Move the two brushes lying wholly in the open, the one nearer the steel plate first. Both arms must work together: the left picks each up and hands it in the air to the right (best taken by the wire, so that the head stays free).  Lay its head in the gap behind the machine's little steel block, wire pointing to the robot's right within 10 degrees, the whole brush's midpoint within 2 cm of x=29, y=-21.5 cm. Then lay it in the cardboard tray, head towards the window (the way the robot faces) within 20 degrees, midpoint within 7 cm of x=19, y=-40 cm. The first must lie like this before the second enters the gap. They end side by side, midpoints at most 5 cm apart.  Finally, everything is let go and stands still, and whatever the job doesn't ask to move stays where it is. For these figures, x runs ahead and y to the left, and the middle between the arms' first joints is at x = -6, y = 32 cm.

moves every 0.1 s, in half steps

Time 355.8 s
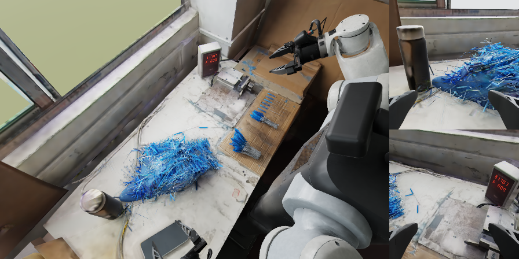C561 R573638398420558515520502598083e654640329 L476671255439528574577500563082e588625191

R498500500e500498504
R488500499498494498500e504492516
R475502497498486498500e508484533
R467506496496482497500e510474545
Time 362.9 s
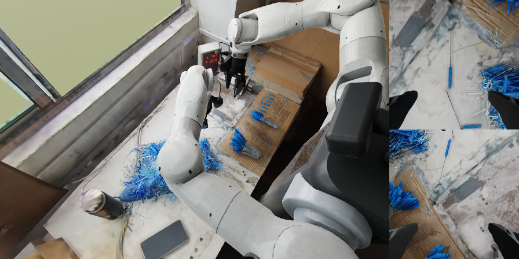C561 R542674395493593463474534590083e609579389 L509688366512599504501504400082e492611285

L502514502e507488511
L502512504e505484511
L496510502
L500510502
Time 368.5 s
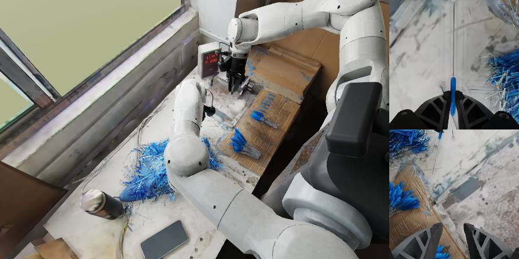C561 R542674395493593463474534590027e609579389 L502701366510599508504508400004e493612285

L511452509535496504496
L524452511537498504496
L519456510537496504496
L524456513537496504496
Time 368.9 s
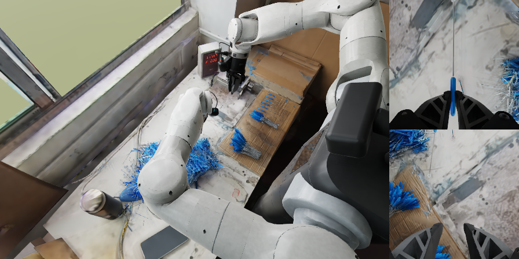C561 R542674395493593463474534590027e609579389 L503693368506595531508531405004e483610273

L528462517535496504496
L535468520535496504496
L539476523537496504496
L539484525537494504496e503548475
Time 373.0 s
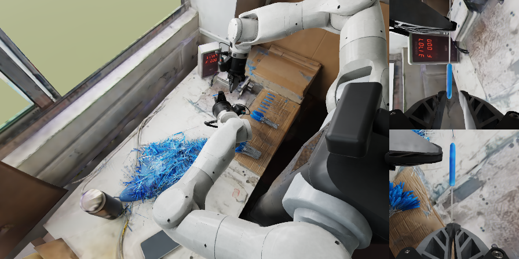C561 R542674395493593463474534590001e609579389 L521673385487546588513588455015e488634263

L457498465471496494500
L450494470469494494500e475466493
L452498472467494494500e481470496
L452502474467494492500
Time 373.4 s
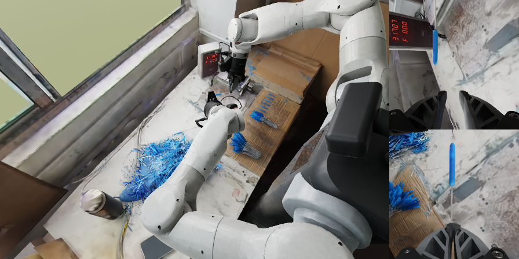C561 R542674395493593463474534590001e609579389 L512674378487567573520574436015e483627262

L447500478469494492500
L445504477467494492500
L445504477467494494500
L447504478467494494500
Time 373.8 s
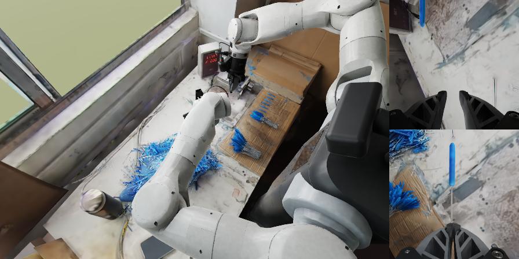C561 R542674395493593463474534590001e609579389 L502676373490584554527554420015e480618265

L449506476467494492500
L447510476467494492500
L447514476467494494500
L451524478467492494500
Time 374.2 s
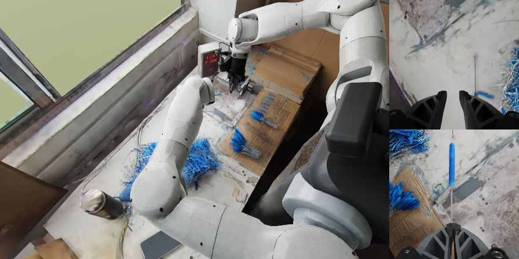C561 R542674395493593463474534590001e609579389 L493678368494595531532532411015e481611270

L453528478465492492500
L457534477465494492500
L459534481469494494500
L472524487479494497500
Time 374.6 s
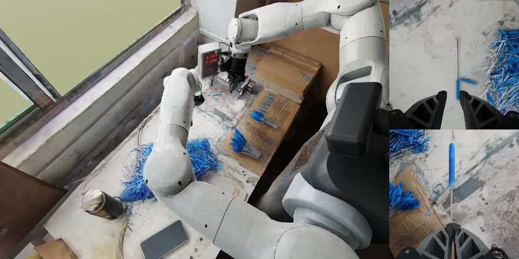C561 R542674395493593463474534590001e609579389 L486685364499600509536509407015e486609279

L479520491488494499500
L483524490490498499500
L486526488490498497500
L489520489492498499500
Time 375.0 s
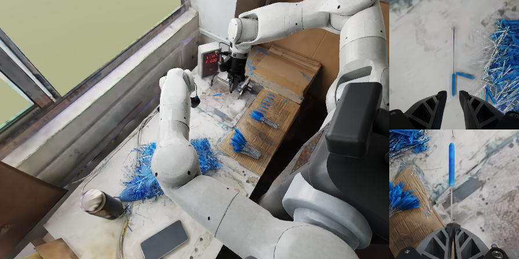C561 R542674395493593463474534590001e609579389 L483689362500600502538502408015e489609283

L491514493e507488511
L495512495e503486508
L487506496
L494508497
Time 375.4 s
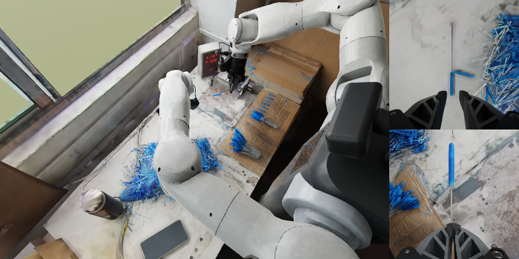C561 R542674395493593463474534590001e609579389 L482691361500600501538501408015e490608284

L494510497
L495512495
L495512495
L496508497
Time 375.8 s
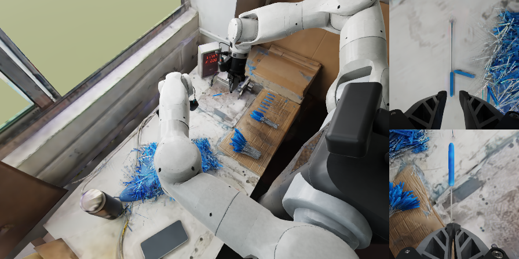C561 R542674395493593463474534590001e609579389 L482693361500600501538501408015e490609284

L496504497e502492504
L498502496e500490504
L496498499
hold
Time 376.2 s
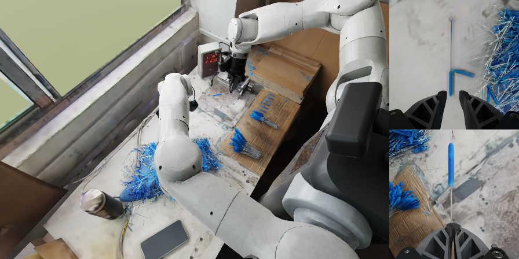C561 R542674395493593463474534590001e609579389 L482694361500600501538501408015e490608284

hold
hold
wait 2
R503500508e502500500
R508496531506500503500e510498499
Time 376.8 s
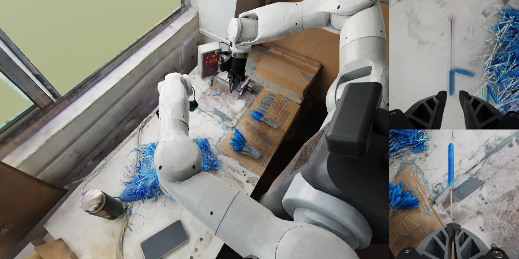C561 R543674396492593464473533590001e610578389 L482694361500600501538501408015e490608284

R514490563513500510500e522494495
R523482590520500514500e535492492
R536476610524500515500e543494489
R549472621526498517500e551498488
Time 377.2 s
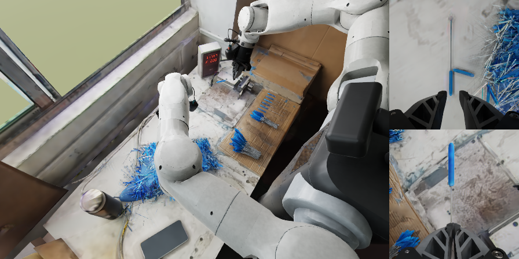C561 R548671415483596478469516594001e617578388 L481694361500600501538501408015e490608284

R564472627529496519500e557504485
R576474624528496517500e558512483
R585480614526494515500e556522483
R589490602524488513500e554530483
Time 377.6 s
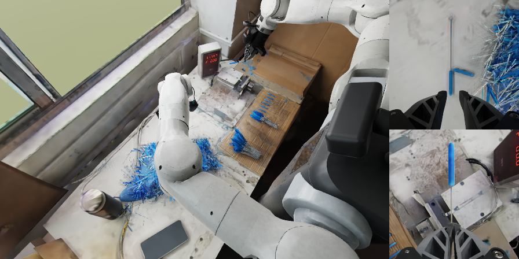C561 R564667439473596496462494592001e628581384 L481694361500600500538501408015e490608284

R589506586523486509500e546538484
R583520566519484508500e539544487
R572530547515478504500e529550490
R562540533510476501500e519552494
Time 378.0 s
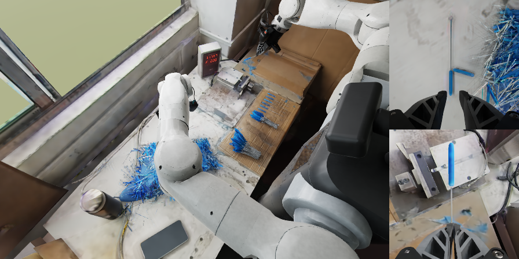C561 R581672452470595504448480583001e635590382 L481694361500600500538501408015e490608284

R545546521508474501500e508552497
R531548510506472499500e500548500
R519546504504470498500e492544503
R508540501504472498500e487538506
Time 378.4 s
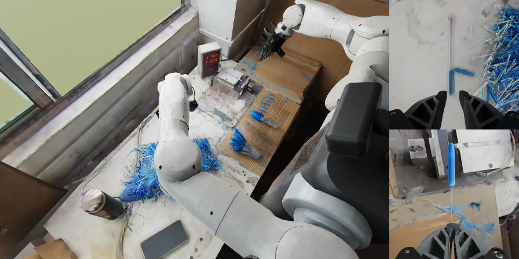C561 R587681454471596501431478569001e635599382 L481694361500600500538501408015e490608284

R500534500502474498500e485528506
R500528498501478496500e485522506
R496518499501484496500e489516505
R498510500502492498500e492508503
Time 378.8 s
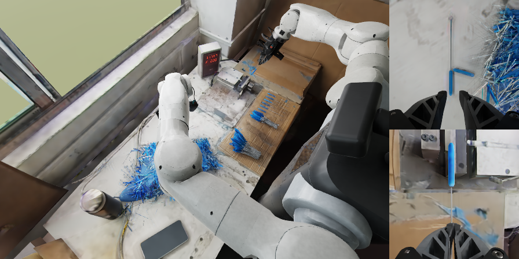C561 R587686453473596498422479558001e633604383 L481694361500600500538501408015e490608284

R500504500e496504500
hold
hold
hold
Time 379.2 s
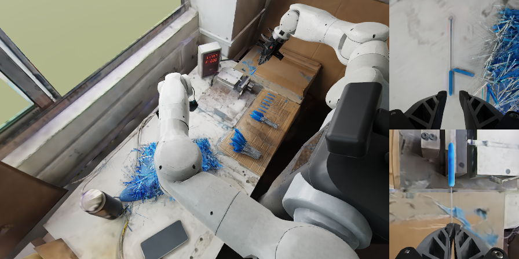C561 R587687453473596499421479558001e632604383 L481694361500600500538501408015e490608284

hold
R500508498498498498500
R500514498
R498520500496500497500
R500524502495502493500
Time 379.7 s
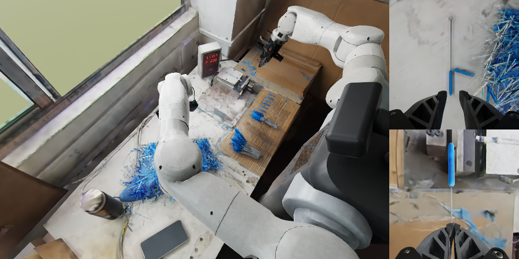C561 R588691453477597496420484558001e630608384 L481694361500600500538501408015e490608284

R494526503495502495500
R497524504495502495500
R498526502495500495500 L498506500e505492505
R498526500495500495500 L498512500e505496507
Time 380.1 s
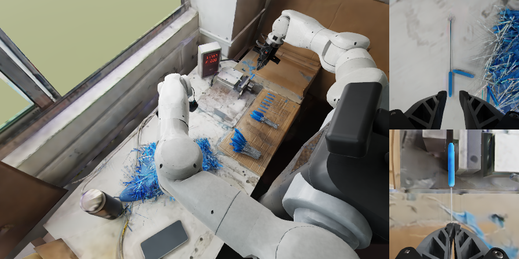C561 R587696453482598492419490558001e624613385 L481694361500600501538501408015e490607284

R500526500 L494518501
R498526500 L496526502502500500500
R500516500 L500520500
R498516496 L500518500
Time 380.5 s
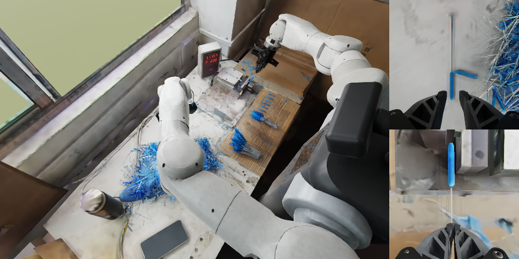C561 R587700453483598491419491558001e621616385 L481698361500600502538501407015e491609285

R497518494 L496520500502502502500
R499518494 L498520500
R495510491 L500518498
R490506487 L500518500
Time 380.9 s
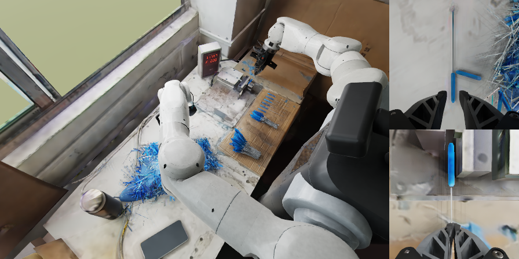C561 R585703451482598491419491558001e622617385 L480701361499600503537503407015e491611285

R492504487 L500518500
R497502492 L500512500
R497500492 L500510500
R495500491 L500510500
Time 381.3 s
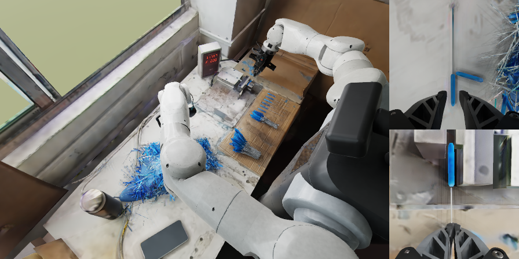C561 R584703449482598491419491558001e623616385 L480704361499600503537503407015e492612285

R493500491 L502510500
R495500493e502488504 L500508500
R498500496e500488504 L502506502
R502500498 L500506500
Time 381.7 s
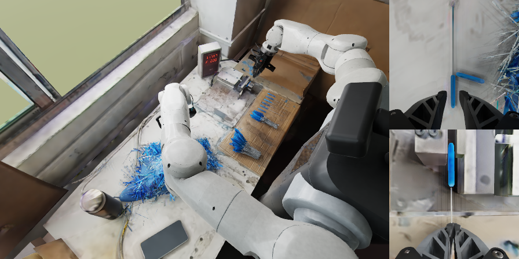C561 R583704447483598491419491558001e624614385 L480705361499600503537503407015e493613286

R498498498 L502506500
R498498498 L500508500
R498500496 L502508500
R498502496 L502508500
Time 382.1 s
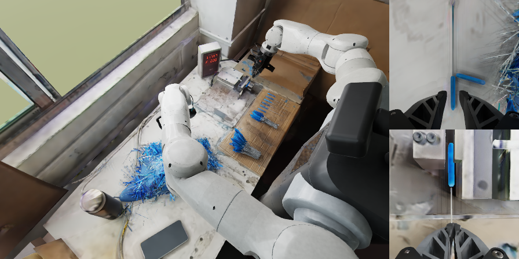C561 R582703447482598491419491558001e625614385 L480706361499600503537503407015e493613286

R500502496 L500506500
L500506500
R500502498 L502506500
R500502496 L502508500
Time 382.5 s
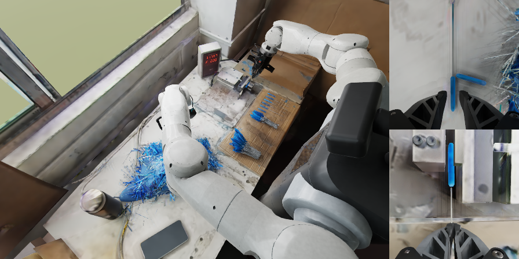C561 R582704446482598491419491558001e625614385 L480707361499600503537503407015e494614286

R500502496 L502508500
R500502498 L502506500
R500502498 L502506502
R500504496 L500506502
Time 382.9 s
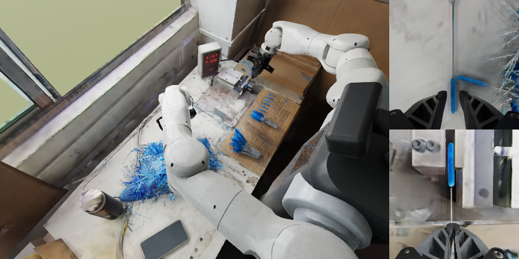C561 R581704445482598491419491558001e626614384 L480708361499600503537503407015e494615287

R500504498 L500508500
R500504498 L500508498
R500504498 L502506500
R500506498 L502506500
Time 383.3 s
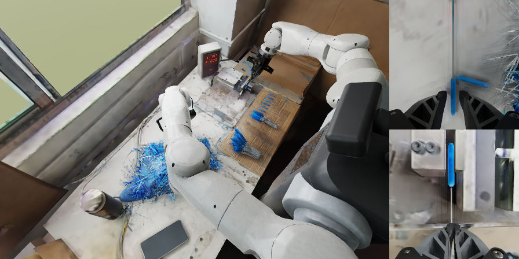C561 R581705445482598491419491558001e626614384 L480709361499600503537503407015e495615287

R500506500 L502506500
R502508500 L502508500
R502504500 L502506500
hold
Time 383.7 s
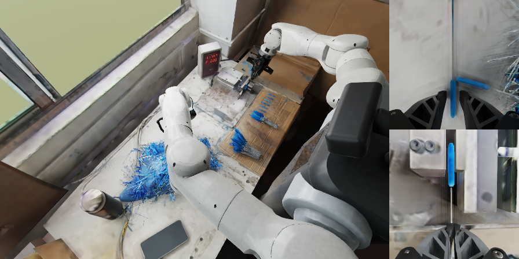C561 R581706445482598491419491558001e625614384 L480709361499600503537503407015e495616287

hold
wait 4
R500500502500500498514 L500500500502500500484
R500500502500500498511 L500500500502500500484
R500500500500500500507 L500500500500500500495
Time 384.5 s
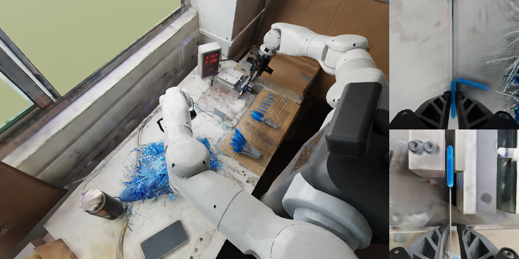C561 R580706445483598491419491558011e625614384 L480710361499600503537503407004e495616287

R500500500 L500500500
hold
hold
hold
